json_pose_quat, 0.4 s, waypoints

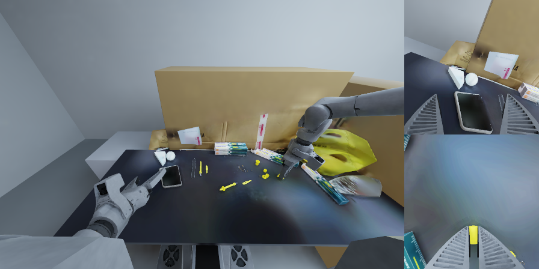R 300 -432 25, 0 0 -100, -53 85 0, 14. L 208 245 152, 92 -4 -39, 11 -93 34, 119. Base. Camera -116 23 578, 83 0 -55, 0 -100 1
{"right": {"position": [0.300, -0.432, 0.025], "rotation": [0.001, -0.274, 0.962, -0.001], "gripper": 0.014}, "left": {"position": [0.208, 0.245, 0.152], "rotation": [0.115, 0.820, 0.142, 0.542], "gripper": 0.119}, "base": [0.000, 0.000, 0.000]}

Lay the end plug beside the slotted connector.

{"right": {"position": [0.301, -0.429, 0.061], "rotation": [0.002, -0.271, 0.962, -0.004], "gripper": 0.009}}
